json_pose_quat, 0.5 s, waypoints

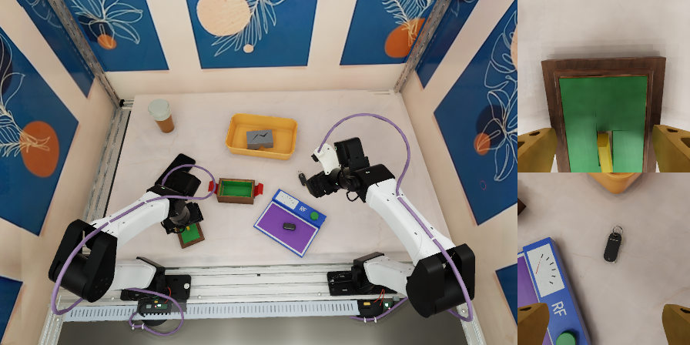R 276 -198 151, 48 30 -83, 52 -85 0, 74. L 197 235 28, 16 7 -99, 38 -93 0, 65. Camera -172 -12 961, 51 0 -86, -2 -100 -2
{"right": {"position": [0.276, -0.198, 0.151], "rotation": [0.081, -0.920, -0.258, -0.284], "gripper": 0.074}, "left": {"position": [0.197, 0.235, 0.028], "rotation": [0.017, -0.978, -0.192, -0.084], "gripper": 0.065}}

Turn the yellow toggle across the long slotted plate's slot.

{"right": {"position": [0.276, -0.199, 0.151], "rotation": [0.082, -0.920, -0.257, -0.284], "gripper": 0.075}, "left": {"position": [0.197, 0.234, 0.058], "rotation": [0.018, -0.978, -0.192, -0.080], "gripper": 0.064}}
